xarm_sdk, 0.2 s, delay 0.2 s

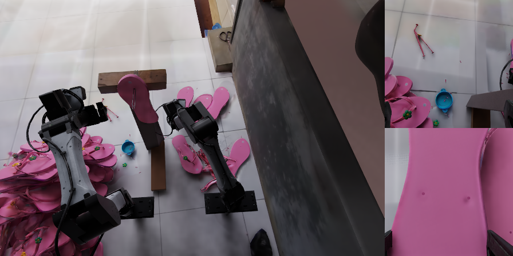R 488 -19 81, 64 -11 -76, -11 -99 6, 73. L 314 303 429, 69 2 -72, 15 -98 11, 98. Camera -112 -48 1089, 46 -3 -89, -6 -100 0
right.set_servo_cartesian([487.6, -19.5, 81.0, 175.7, -40.7, -3.5])
right.set_gripper_position(633)
left.set_servo_cartesian([313.6, 302.7, 428.7, 171.4, -42.9, 14.5])
left.set_gripper_position(850)

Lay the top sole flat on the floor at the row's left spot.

right.set_servo_cartesian([502.1, 20.9, 110.2, 178.9, -43.3, 10.5])
right.set_gripper_position(344)
left.set_servo_cartesian([345.2, 339.9, 394.5, 168.4, -34.2, 25.6])
